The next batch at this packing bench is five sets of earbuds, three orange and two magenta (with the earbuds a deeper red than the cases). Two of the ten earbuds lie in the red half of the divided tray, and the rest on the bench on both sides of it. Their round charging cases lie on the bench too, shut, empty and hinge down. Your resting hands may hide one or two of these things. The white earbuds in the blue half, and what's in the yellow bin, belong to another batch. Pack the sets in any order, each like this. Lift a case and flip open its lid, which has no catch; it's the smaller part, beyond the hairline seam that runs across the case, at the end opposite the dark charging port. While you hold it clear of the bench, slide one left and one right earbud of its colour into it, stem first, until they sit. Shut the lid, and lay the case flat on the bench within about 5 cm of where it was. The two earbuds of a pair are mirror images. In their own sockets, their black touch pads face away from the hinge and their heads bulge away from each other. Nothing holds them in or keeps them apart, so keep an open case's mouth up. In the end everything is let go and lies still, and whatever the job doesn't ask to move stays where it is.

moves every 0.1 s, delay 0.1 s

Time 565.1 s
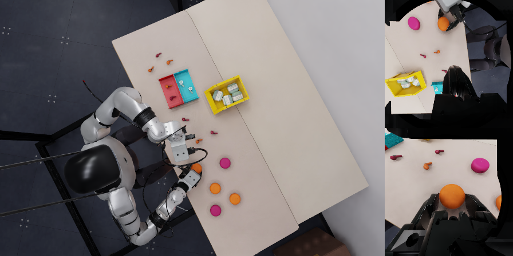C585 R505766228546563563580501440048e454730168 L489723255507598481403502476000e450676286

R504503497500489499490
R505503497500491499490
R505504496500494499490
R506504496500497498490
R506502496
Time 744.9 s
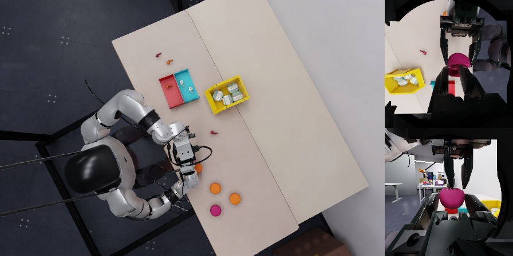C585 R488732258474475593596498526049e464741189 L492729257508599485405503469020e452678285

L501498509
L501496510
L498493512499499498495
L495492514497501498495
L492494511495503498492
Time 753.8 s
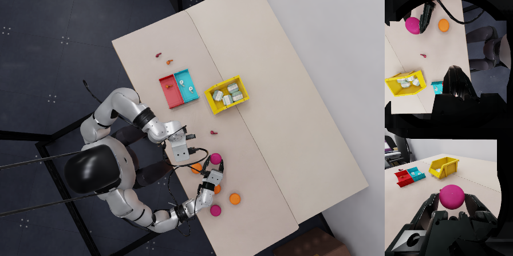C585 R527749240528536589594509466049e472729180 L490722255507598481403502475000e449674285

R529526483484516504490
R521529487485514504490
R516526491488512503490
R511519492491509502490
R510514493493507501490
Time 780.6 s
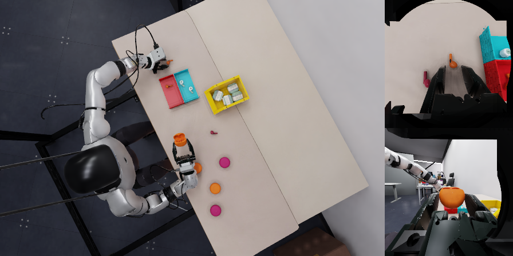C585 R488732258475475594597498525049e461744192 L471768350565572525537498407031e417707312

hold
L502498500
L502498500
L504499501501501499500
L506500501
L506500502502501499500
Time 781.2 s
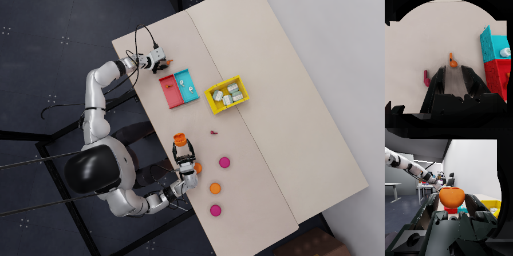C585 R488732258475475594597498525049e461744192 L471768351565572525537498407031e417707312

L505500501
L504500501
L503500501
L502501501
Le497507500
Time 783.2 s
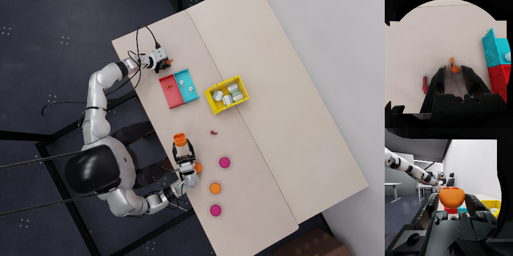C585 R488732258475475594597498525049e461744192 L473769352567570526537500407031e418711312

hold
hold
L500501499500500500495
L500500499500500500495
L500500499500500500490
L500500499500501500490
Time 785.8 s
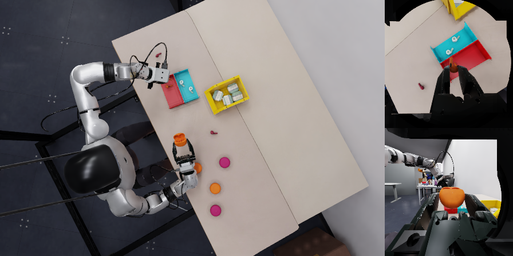C585 R488732258475475594597498525049e461744192 L474746322556583503481516403016e409693310

L506487463505516506500
L505487466504514505500
L504488466504514506500
L505487463504515506500
L505488466504514506500
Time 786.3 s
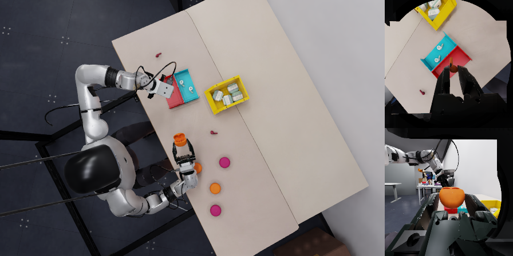C585 R488732258475475594597498525049e461744192 L477740307548587497460520411016e414691310

L503488466504514506500
L503487464504515507500
L503488467503513506500
L503488467503513506500
L504487466504514506500
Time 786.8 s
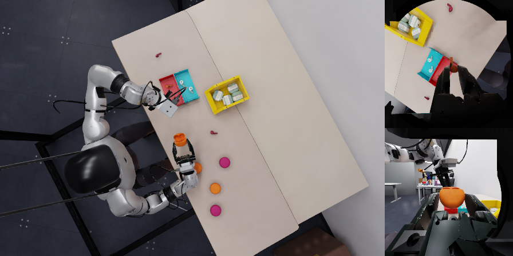C585 R488732258475475594597498525049e461744192 L479735291539592493439520423016e426688309

L504487469504513505500
L504486471504514507500e521477482
L505484469504516508500e521472476
L504491480504511506500
L504493485504510507500
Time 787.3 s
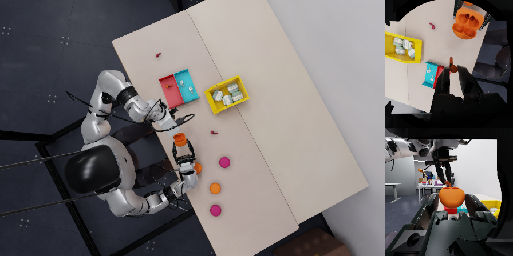C585 R488732258475475594597498525049e461744192 L482728276528596490421517441016e437680301

L506488482504514507500
L509484479505517506500
L508488485505514505500
L506493491504509503500
L505496492503509503500
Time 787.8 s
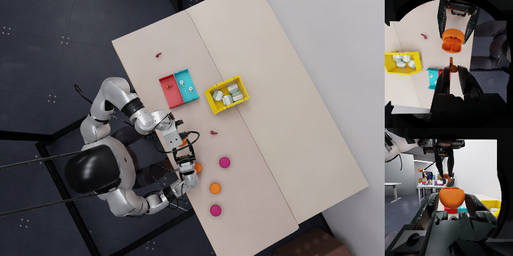C585 R488732258475475594597498525049e461744192 L483723268516598491409511459016e442674293

L505498492503509503500
L505498493503508502500
L505500494503506501500
L504501494503506501500
L504501495503506501500
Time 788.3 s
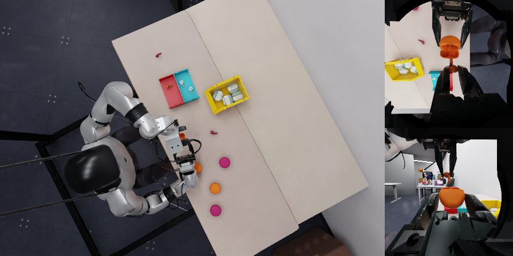C585 R488732258475475594597498525049e461744192 L484723264509599492405507470016e445673289

L504501496502505501500
L504502496502505501500
L503502496502504500500
L503501498502503500500
L502500500
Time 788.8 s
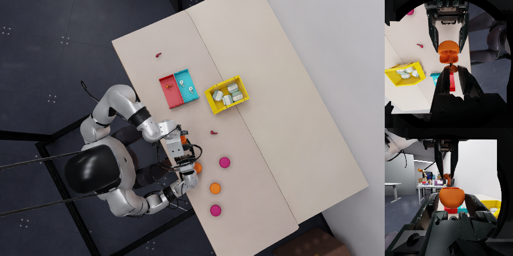C585 R488732258475475594597498525049e461744192 L485724262506600494403505477016e447673287

L502500500
hold
hold
hold
hold
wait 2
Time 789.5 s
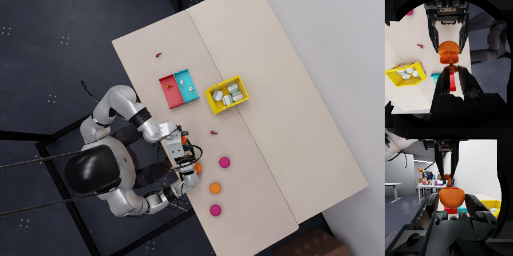C585 R488732258475475594597498525049e461744192 L485724261506600494403505478016e447673287

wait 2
L501502499
L501504498
L502506496
L501507496
L500506495
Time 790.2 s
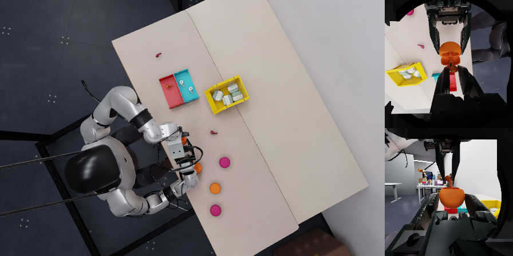C585 R488732258475475594597498525049e461744192 L486726261507600496403506478016e448673286

L500504495
L500503494
L500502494
L500501494
L500500495
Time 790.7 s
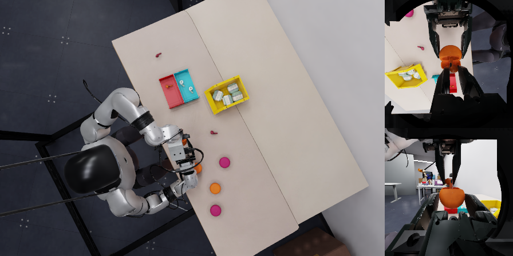C585 R488732258475475594597498525049e461744192 L487727259507600496403506479016e449674285

L499500496
L499500496
L499500497
L499500497
L499500497
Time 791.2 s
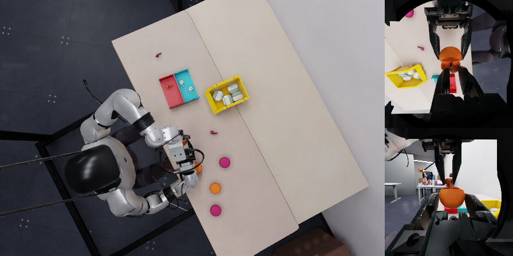C585 R488732258475475593597498525049e461744192 L487727259507600496403506478016e450674284

L499500498
L499500498
L499500497
L499500497
L499500498
L499500498
L499500497
L499500498
L499500498
L499500497
L499500498
L499500498
L499500497
L499500498
L499500498
L499500498
L499500498
L499500498
L499500498
L499500498
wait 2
L500501498
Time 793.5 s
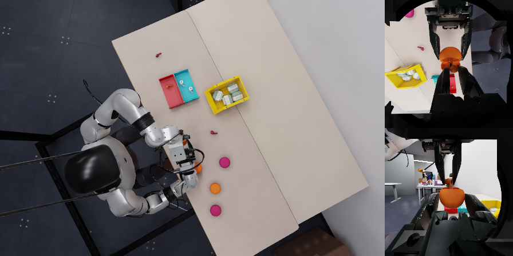C585 R488732258475475593597498525049e461744192 L487727259507600496403506477016e450674284

L500501497
L500502497
L500502497
L500503497
L500504497499502500500
L500504497497502499500
L500504498496502499500
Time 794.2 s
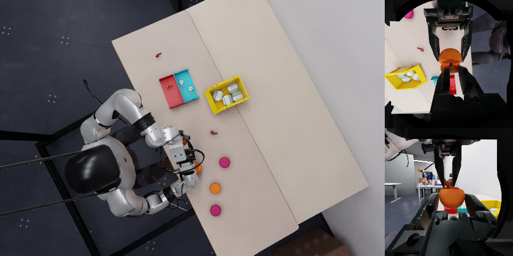C585 R488732258475475593597497525049e461744192 L487728258507600494403506478016e450675285

L499503498495501499500
L499503498496501499500
L499502498497500499500
L499502499
hold
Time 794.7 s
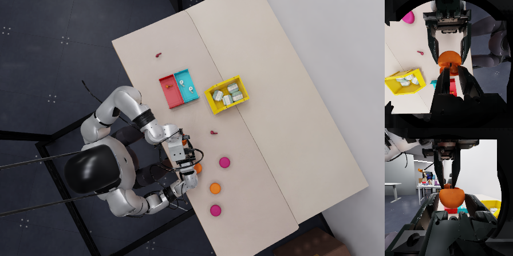C585 R488732258475475593597498525049e461744192 L487730257509599488403506478016e450677287

hold
hold
hold
L499500500499500500514
hold
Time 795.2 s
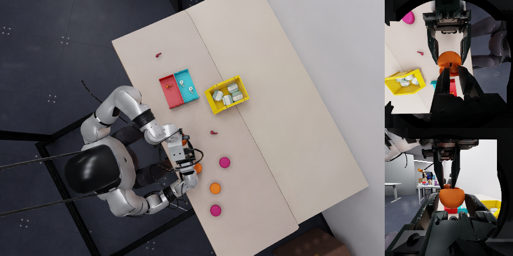C585 R488732258475475593597498525049e461744192 L487730257509599488403506478018e450677288

hold
L500501501500500500492
L500501501500500500491
L500501501501500500494
L501500500
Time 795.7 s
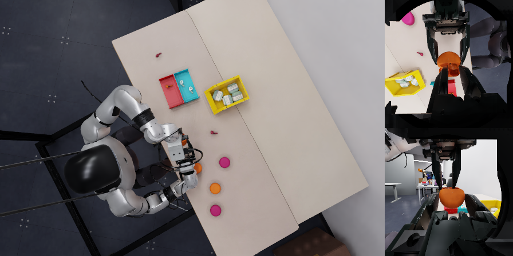C585 R488732258475475594597498525049e461744192 L486730257509599487402506479021e450677288

L501500500
L500500501
hold
L500498503
L499495504
L498491509500497499500
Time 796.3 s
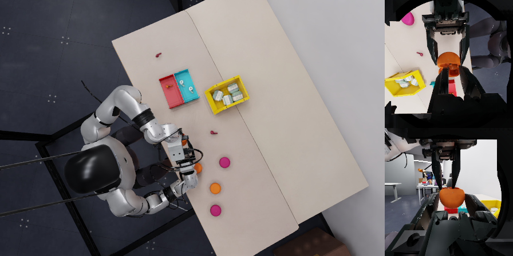C585 R488732258475475594597498525049e461744192 L486729257508599486402505479020e449677288

L498489513499493498500
L496491516498488496520
L495494516497484495520
L493501519497481494512
L492508523496480494500
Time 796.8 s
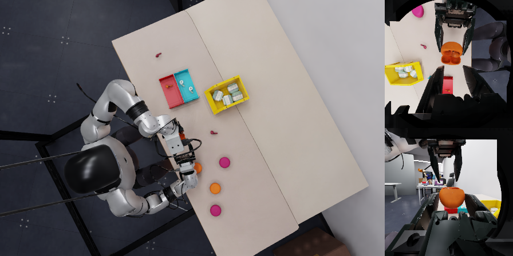C585 R488732258475475594597498525049e461744192 L486726263517597485408511463039e444677293

L491512525496480493500
L491514525497481493500
L490514524497481493500e477509519
L490514524496482493500e473506517
L489516524495481494500
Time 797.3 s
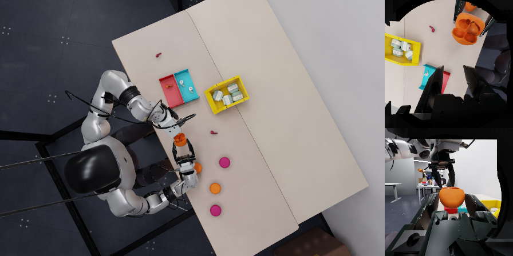C585 R488732258475475594597498525049e461744192 L482731276533593487426517435040e436684304

L489519524495482495500
L490518524495482494500
L491517524496482493500
L491516523496481493500
L491516524495481494500
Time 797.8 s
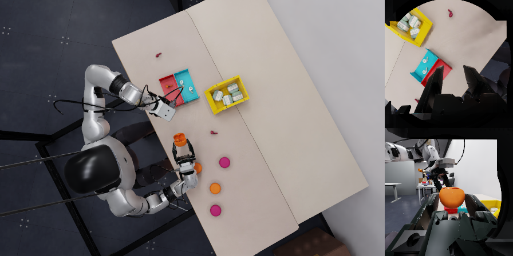C585 R488732258475475594597498525049e461744192 L478738289547588494453519414040e422688309

L491516524495481494500
L492516525495482493500
L492516525495482492500
L492516526496481492500
L492515526496481492500
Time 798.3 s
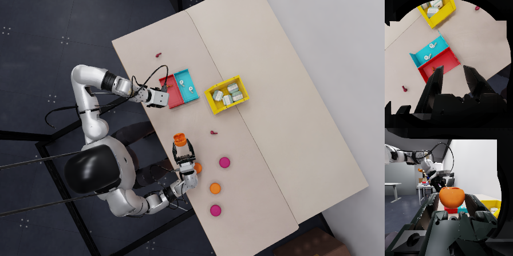C585 R488732258475475594597498525049e461744192 L473744301556583503484515402040e410691310

L492515526496481493500
L492515526496482493500
L492515527496482493500
L493516524496483493500
L495515520497484494500
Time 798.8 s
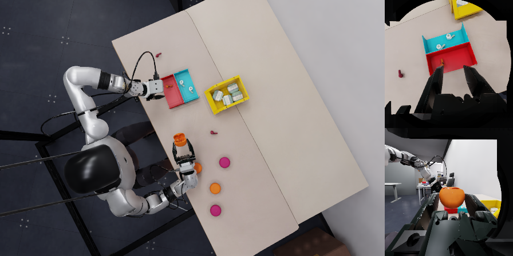C585 R488732258475475594597498525049e461744192 L470750313563576516514508401040e404692309

L497511511498490497500
L498512506497491497500
L497514505497491498500
L497513504497492499500
L498511502498494499500
